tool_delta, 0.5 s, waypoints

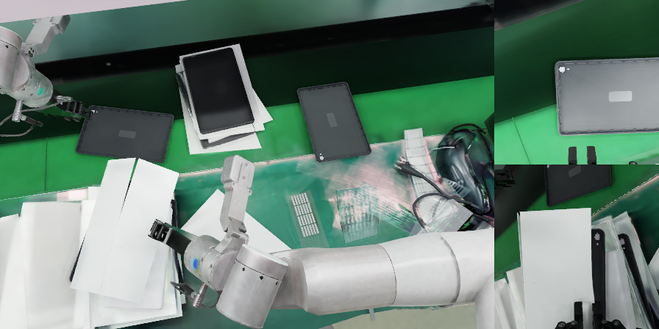R -140 693 174, -57 68 45, 71 69 -13, 9. L -344 739 411, 3 98 21, 99 0 -13, 10. Camera 852, 0 92 38, 100 0 0

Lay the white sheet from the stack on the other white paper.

R520518475505489492491 L492509488496500516499
